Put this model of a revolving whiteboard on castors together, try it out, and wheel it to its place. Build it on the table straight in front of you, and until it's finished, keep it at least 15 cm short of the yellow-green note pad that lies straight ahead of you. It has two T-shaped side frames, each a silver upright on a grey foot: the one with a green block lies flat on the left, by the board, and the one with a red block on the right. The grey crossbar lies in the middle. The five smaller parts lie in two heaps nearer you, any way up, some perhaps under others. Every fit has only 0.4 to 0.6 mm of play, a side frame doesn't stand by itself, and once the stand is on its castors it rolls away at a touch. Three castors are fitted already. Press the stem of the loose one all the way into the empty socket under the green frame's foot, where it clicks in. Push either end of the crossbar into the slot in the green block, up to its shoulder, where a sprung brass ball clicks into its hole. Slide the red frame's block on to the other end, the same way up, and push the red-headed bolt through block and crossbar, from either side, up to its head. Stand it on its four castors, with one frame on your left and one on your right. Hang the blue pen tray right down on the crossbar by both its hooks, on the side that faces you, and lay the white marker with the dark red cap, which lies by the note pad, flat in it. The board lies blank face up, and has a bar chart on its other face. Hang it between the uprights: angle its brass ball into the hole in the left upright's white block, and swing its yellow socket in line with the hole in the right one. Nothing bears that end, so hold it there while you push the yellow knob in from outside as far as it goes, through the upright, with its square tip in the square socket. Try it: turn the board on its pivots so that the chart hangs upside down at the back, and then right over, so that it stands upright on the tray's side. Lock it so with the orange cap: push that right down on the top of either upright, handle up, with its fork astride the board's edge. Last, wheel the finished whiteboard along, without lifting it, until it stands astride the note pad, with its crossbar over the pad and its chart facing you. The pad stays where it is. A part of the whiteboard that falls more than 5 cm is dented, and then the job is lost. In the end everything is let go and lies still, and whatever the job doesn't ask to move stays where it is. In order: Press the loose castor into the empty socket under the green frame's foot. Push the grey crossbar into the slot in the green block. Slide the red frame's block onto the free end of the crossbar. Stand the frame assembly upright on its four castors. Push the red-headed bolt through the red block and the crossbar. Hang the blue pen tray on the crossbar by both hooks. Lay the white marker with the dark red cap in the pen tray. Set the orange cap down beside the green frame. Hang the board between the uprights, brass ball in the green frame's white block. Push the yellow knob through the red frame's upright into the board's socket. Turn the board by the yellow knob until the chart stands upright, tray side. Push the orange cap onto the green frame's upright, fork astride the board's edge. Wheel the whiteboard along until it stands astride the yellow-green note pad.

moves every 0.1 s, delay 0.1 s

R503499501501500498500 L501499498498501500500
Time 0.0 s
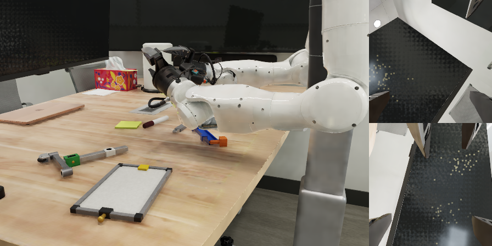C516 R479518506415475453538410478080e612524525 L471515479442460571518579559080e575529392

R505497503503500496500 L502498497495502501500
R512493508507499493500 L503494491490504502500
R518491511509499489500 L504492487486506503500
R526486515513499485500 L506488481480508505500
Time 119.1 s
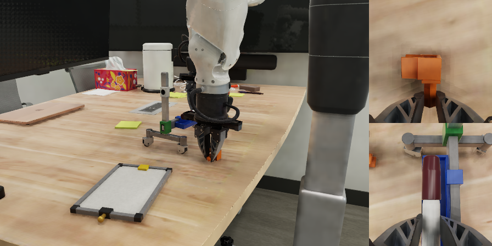C516 R509551461481594473418500557016e559455537 L515570418501600502581501441010e518449362

R498501500
R500506500
R500509500e496496493
R501510500e495495492
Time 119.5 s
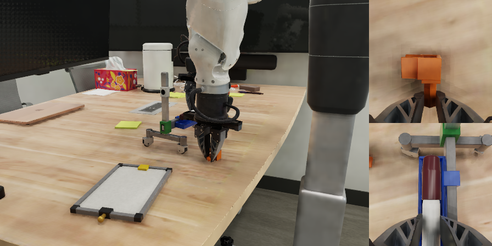C516 R509553461481594472418500557016e558453535 L515570418501600502581501441010e518449362

R499505500
R499502500
hold
hold
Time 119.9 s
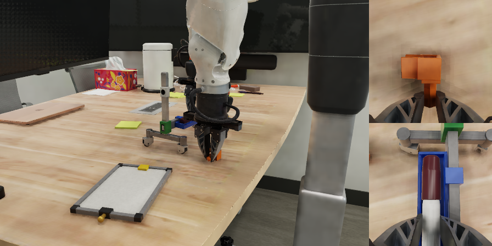C516 R508554461480594473417499556016e557452534 L515570418501600502581501441010e518449362

hold
R500500500500500500514 L500500500500500500514
L500500500500500500512
L500500500500500500508
R500500500500500500492
R501497501500500500491 L500496500
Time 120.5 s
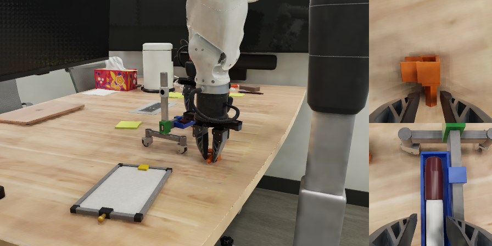C516 R508554461480594473417499556025e557452534 L515570418501600502581501441021e518448362

R502493502500500500495e501489499 L500493500
R506484502e504483502 L500485499
R509477502 L499478498
R521476491 L491476490500497501500
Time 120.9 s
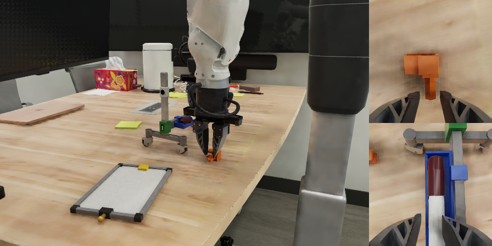C516 R511549461481594473417500556020e558448535 L515564418501600502580500441021e522446359

R532478481 L485478482500494501500
R545483475500497500500 L475482470500490501500
R549486476500496500500 L468485461500487501500
R550493490499487499500 L463487456500485501500e536511470
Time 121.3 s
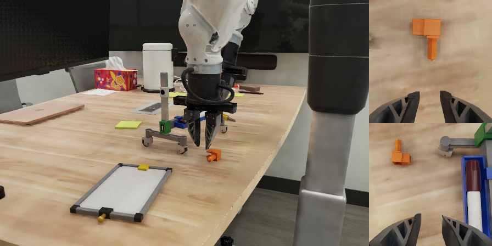C516 R527542453481594473417499555020e561444537 L507557405501600501587499451021e532444350

R550499505498479499500 L462487456500485501500e527503481
R541505527498476499500 L462487457500485502500
R534507537497473499500 L462487454499486502500
R518507546497473499500 L470493462499489501500
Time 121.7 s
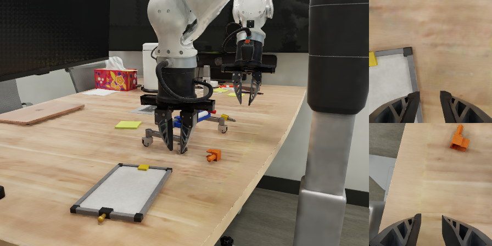C516 R546544459495593464402502519020e568441544 L493553387500600501595500470021e540443344

R508506550498473499500 L478499471499491501500
R498506555499473500500 L490506485499495500500e497501502
R495506555498473501500 L497510494e495505501
R489507557498473501500e513503510 L501509499
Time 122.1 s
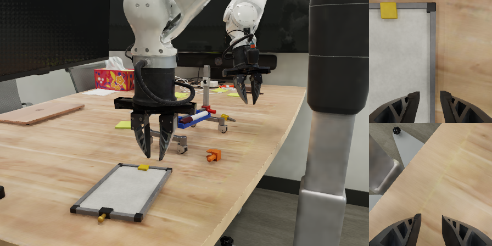C516 R550548480514591462403504474020e577437550 L487554380499600500597501478021e540443344

R487508558498473500500e507510508 L501506500
R481510557498476499500 L500503500
R477510556499476499500
R471509553499478499500
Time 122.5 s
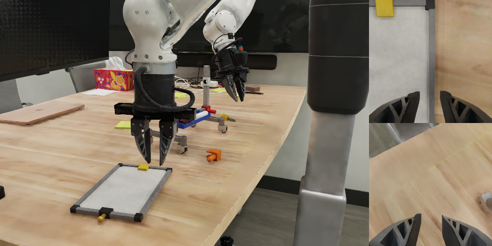C516 R543551503529590467422502438020e577440551 L487555380499600500597500478021e539444344

R467509551499481499500
R471511540499485500500e483524494
R479513529500488500500e487525495
R493514513499493499500
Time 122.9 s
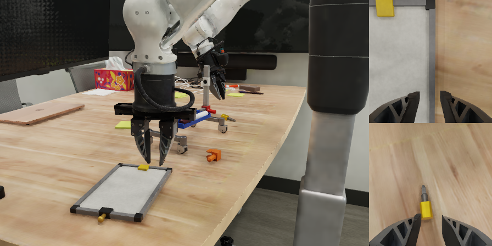C516 R532554521537589474440502420020e571447549 L487555380499600500597500478021e539444344

R500513502
R502509497
R501505497
R500502497
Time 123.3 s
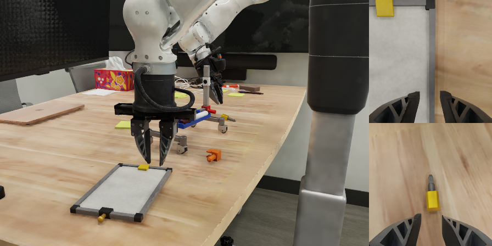C516 R532558522538589475441502419020e570451548 L487555380500600500597500478021e539444344

R499500498e503504503
Re503504503
hold
hold
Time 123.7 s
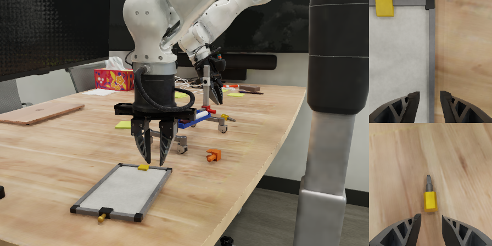C516 R532558521538589475441502419020e570452549 L487555380500600500597500478021e539444344

hold
hold
hold
hold
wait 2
